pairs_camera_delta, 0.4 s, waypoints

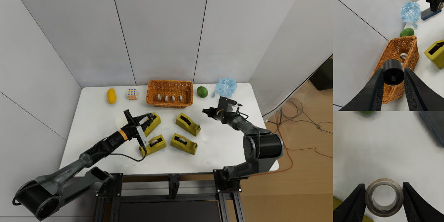R 267 8 995, -6 -10 99, 97 23 8, 40. L -88 33 802, 69 -50 53, 44 86 25, 23. Camera 974, -2 -52 -86

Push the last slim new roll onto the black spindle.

R: position x=-94 y=+7 z=-95 rotation rx=-6.2 ry=-21.8 rz=+26.1 grip=-11 | L: position x=+14 y=+4 z=-6 rotation rx=+2.2 ry=+3.9 rz=+3.3 grip=-23
